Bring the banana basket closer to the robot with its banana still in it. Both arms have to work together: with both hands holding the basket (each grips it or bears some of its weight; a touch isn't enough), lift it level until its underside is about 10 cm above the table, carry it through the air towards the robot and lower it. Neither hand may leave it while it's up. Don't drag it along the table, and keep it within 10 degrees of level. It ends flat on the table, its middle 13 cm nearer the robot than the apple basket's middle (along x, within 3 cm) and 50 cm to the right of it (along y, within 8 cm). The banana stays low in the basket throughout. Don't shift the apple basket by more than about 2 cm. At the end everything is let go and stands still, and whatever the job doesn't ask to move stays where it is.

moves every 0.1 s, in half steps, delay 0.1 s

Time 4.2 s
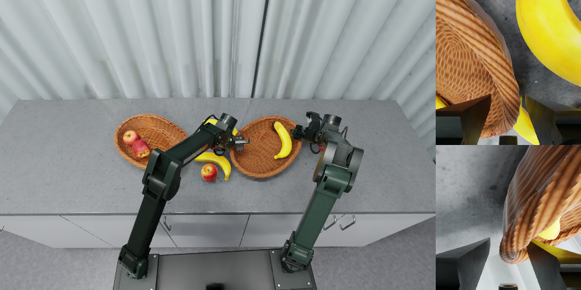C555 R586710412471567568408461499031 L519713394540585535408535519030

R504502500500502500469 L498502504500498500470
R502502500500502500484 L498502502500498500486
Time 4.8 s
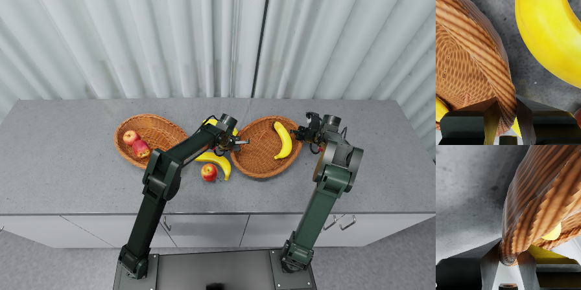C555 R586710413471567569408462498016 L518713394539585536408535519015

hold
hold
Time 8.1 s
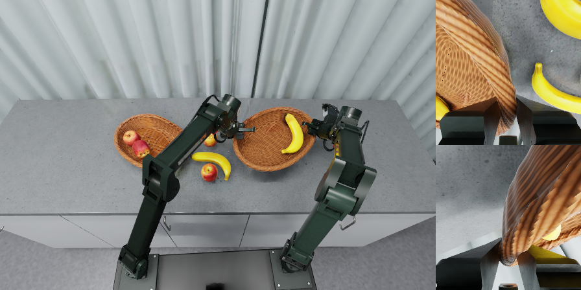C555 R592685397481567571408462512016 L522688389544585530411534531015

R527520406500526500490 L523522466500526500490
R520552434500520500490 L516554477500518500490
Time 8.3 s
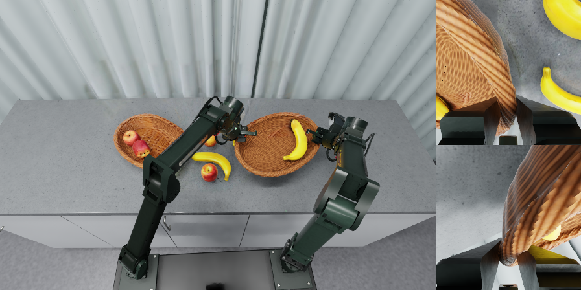C555 R595686388487567573410461520016 L524689386546585526414534539015

R514576459502514498490 L513580487500512498490
R510586483502508500490 L506588497500506498490
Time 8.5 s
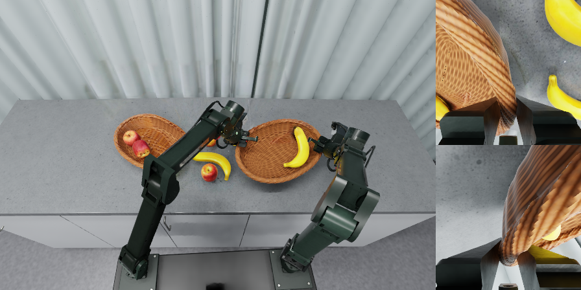C555 R596692381491568573411461525016 L526694383547585523417534543015

R506576497 L504580502
R505556507 L503560506
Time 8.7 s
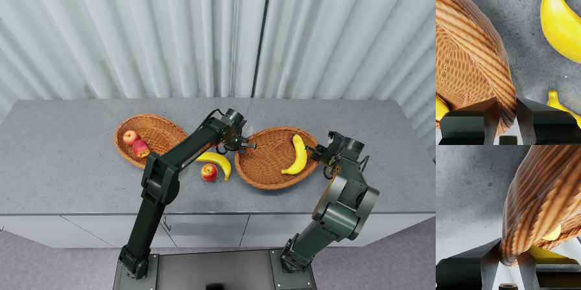C555 R596700379492568573412461526016 L526703382547585522417535544015

R506546505 L504550504
R506534503 L504538504
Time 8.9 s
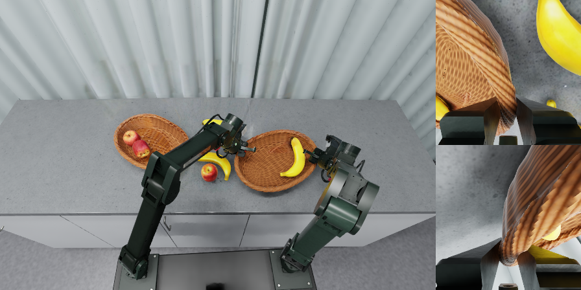C555 R596706380492567574412461526016 L526709383547585523417534544015

R504530500 L502532502
R504522500 L502524502
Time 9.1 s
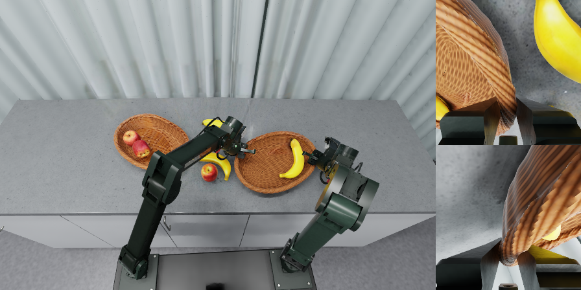C555 R596708380492567574412461526016 L526711383548585523417534545015

R504516498 L502520500
R504510498 L502514500
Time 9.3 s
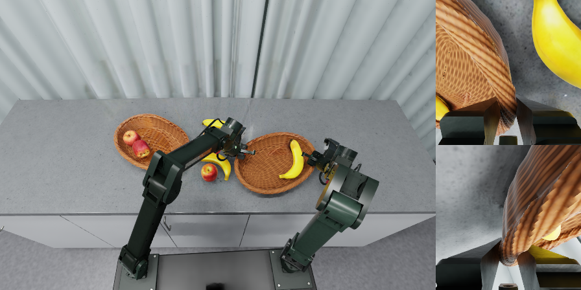C555 R596710380492567574412461525016 L526712383548585524417534545015

R502508498 L500510500
R502506498 L500510498
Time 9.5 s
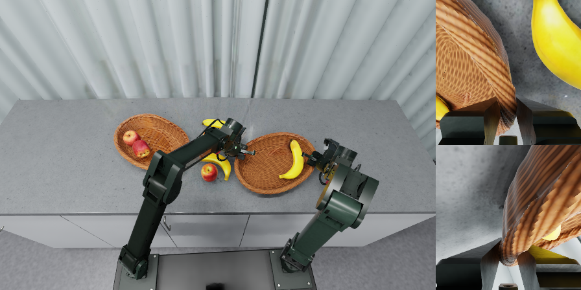C555 R596710380492566574411461525016 L526713383548585524417534545015

R502506498 L500510498
R502506498 L500508498
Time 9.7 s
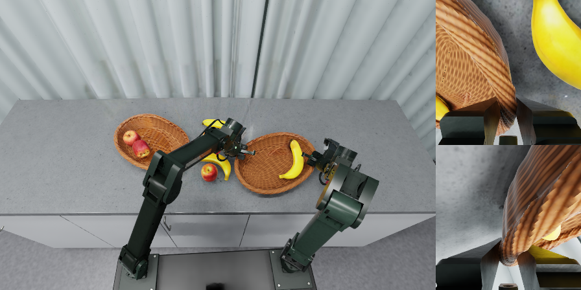C555 R596710380492566575411461525016 L526713383548584524417534545015

R502506496 L500508498
R502506496 L500506498
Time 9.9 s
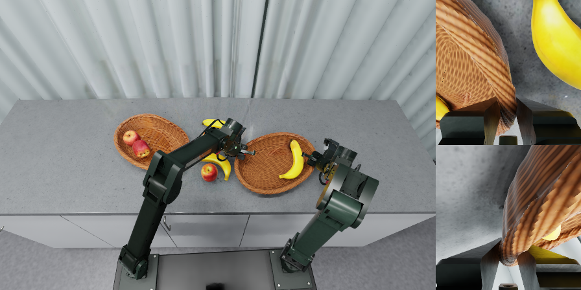C555 R596710380492566574411461525016 L526713383548585524417534545015

R502504498 L500506498
R502504498 L500504498
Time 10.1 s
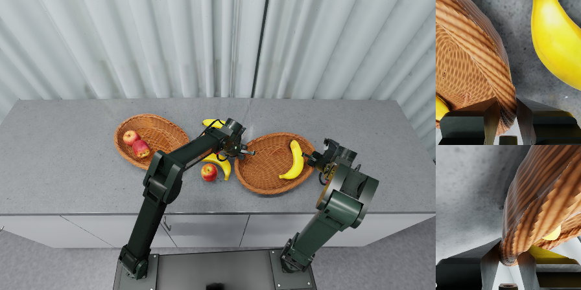C555 R597710380492566575411461526016 L526713383548584524418534545015

R502504498 L498504498
R500504498 L498504496
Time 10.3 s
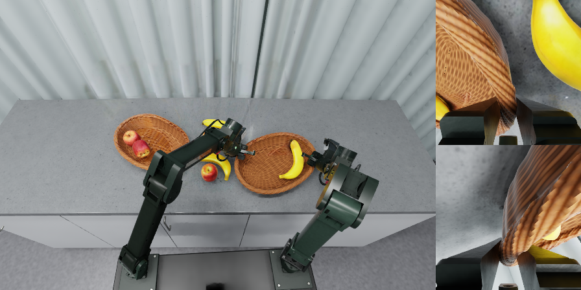C555 R597710380493566575411461526016 L526713383548584523418535545015

R500504498
hold
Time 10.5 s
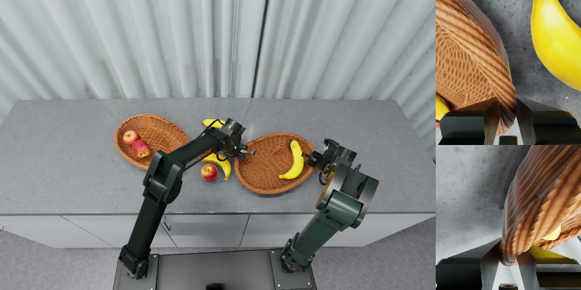C555 R597710380493566575411461526016 L526713383549584523418535545015

R502504498
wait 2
R500502498498500500524 L498502498500500502526
R500502498498500500524 L498500498500500502526
R498502498498498498519 L500500502502500502520
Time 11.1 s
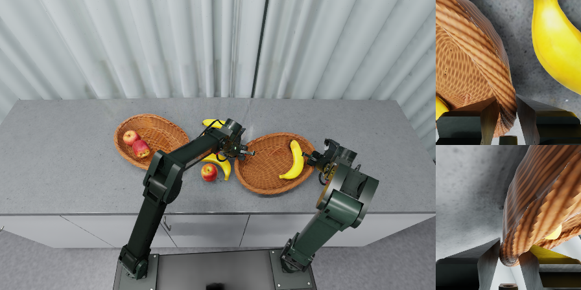C555 R597711380493567574413460528028 L526714382548585521418536544027

R494498501500494496500 L505492511
R494496501500494496500 L505492511
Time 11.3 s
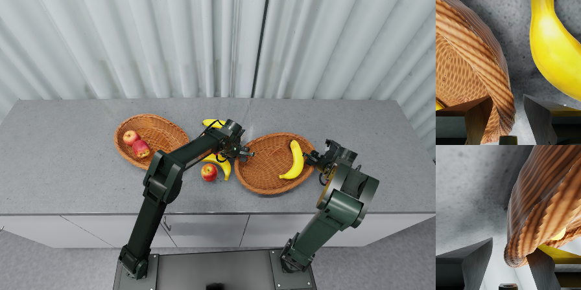C555 R597711380494567574413460529038 L526715382548585521417536544039

R496496502500494496500 L503492508
R498496502 L503494506
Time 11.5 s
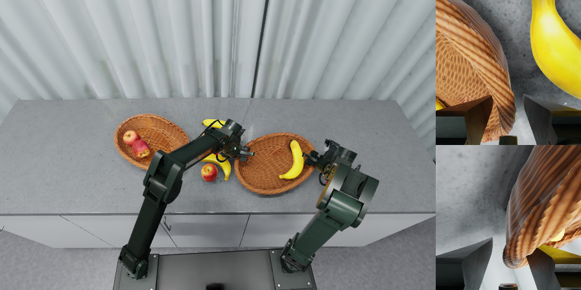C555 R597711380494567574412461528038 L526714382548585521417535544039

R502488500 L499486506
R506478499 L495476506
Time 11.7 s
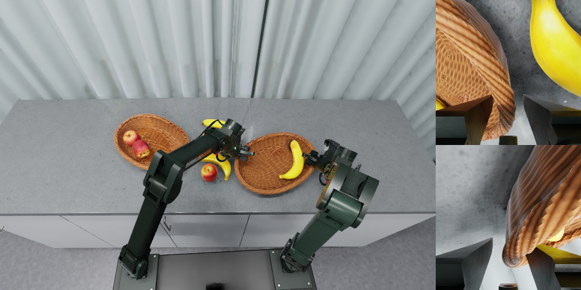C555 R597711380493567574412462527038 L526714383548585522417535544039

R516452496 L483454506
R525434490 L473432509
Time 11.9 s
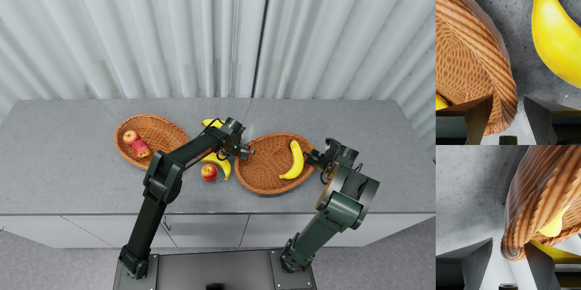C555 R598708380493567574412462527038 L526712383548585523418535545039

R527426489 L471418513
R525434486 L473420509
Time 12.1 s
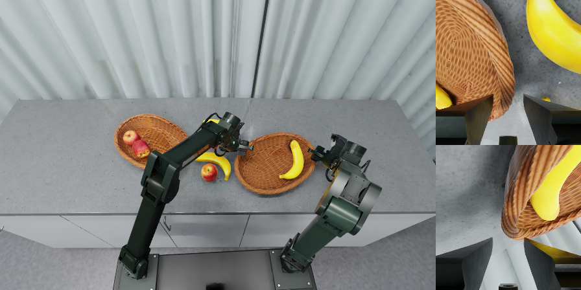C555 R601701379494566574411462527038 L524705385548585524417534544039

R513464489 L482456500
R503490492 L490486495
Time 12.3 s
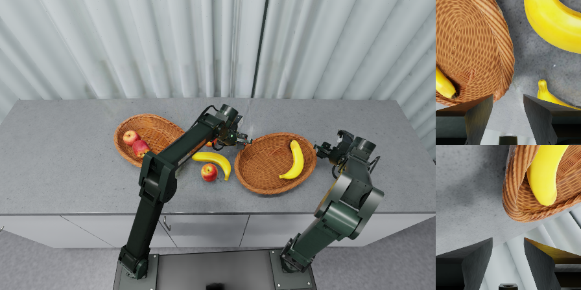C555 R604695379494566574411462527038 L522698387548584525417534545039

R496504496 L497502494
L499502494
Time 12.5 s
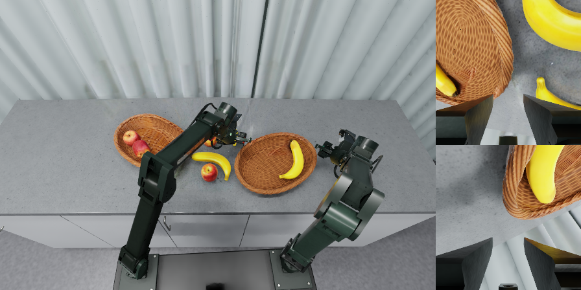C555 R604694378494567574411462527038 L521697387548585524417534544039

L500500496
L500500496
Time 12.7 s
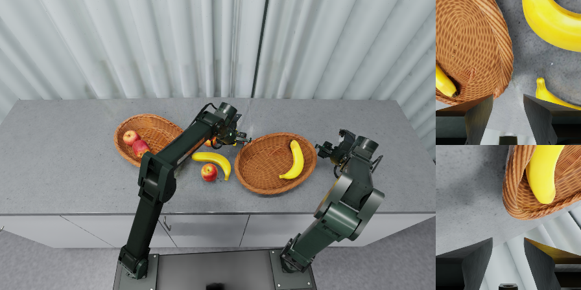C555 R604694378493567574411462527038 L521697387548585524417534544039

hold
hold
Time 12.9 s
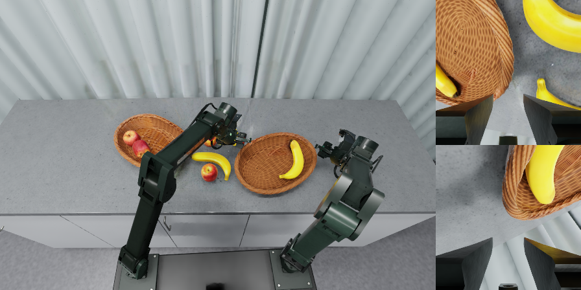C555 R604694378493567574412462527038 L521697386548585523417534544039

hold
hold
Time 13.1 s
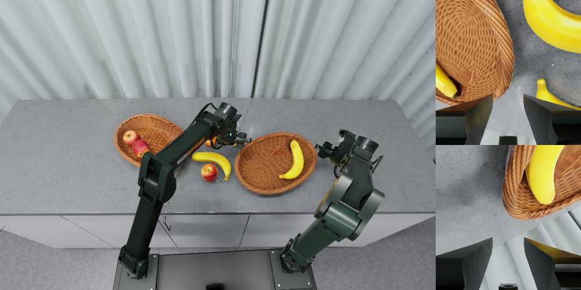C555 R604694378493567574412462527038 L521697386548585523417535545039

hold
hold
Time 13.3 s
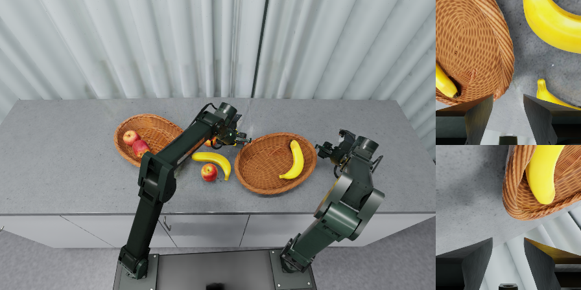C555 R604694378493567574412462527038 L521697386548585523417535545039

hold
hold
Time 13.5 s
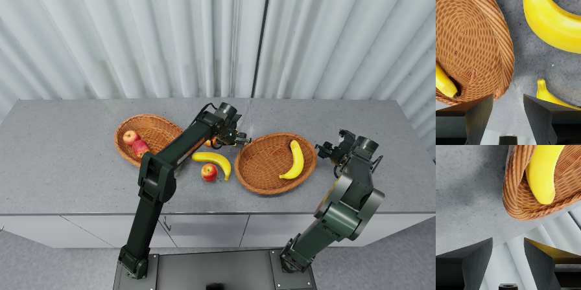C555 R604694378493567574412462527038 L521697386548585523417535545039

hold
hold
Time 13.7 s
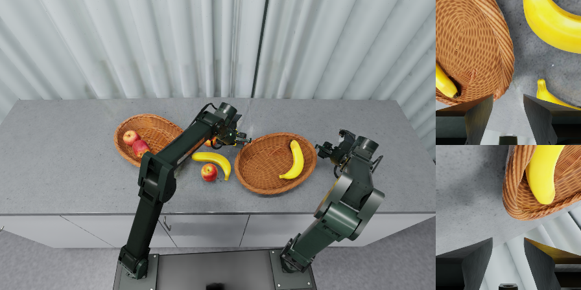C555 R604694378493567574412462527038 L521697386548585523417535545039

hold
hold
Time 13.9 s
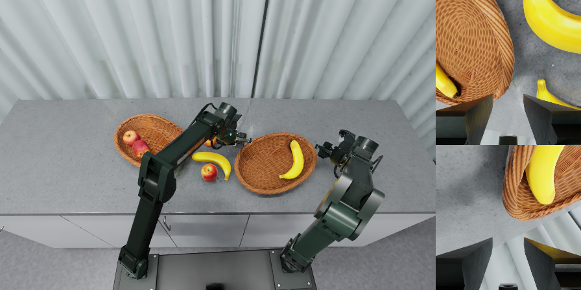C555 R604694378493567574412462527038 L521697386548585523417535545039

hold
hold
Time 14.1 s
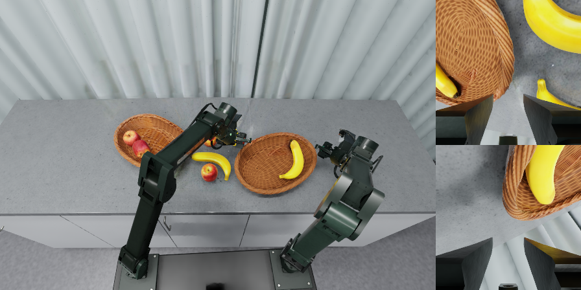C555 R604694378493567574412462527038 L521697386548585523417535545039

done
